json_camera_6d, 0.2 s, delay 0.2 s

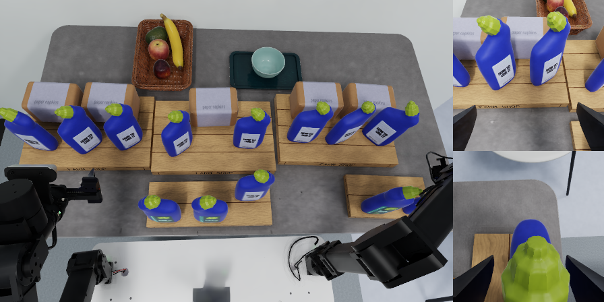R 590 124 805, 52 33 79, -2 93 -37, 62. L -335 50 649, -6 -50 87, 100 0 7, 87. Camera 932, 6 -37 -93
{"right": {"position": [0.590, 0.124, 0.805], "rotation": [0.855, -0.172, -0.489, -0.025, 0.929, -0.370], "gripper": 0.062}, "left": {"position": [-0.335, 0.050, 0.649], "rotation": [0.035, -0.867, -0.497, 0.998, 0.003, 0.066], "gripper": 0.087}}

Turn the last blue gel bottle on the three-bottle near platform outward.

{"right": {"position": [0.571, 0.120, 0.797], "rotation": [0.898, -0.138, -0.417, -0.023, 0.933, -0.358], "gripper": 0.088}, "left": {"position": [-0.335, 0.050, 0.649], "rotation": [0.035, -0.868, -0.496, 0.998, 0.003, 0.065], "gripper": 0.088}}
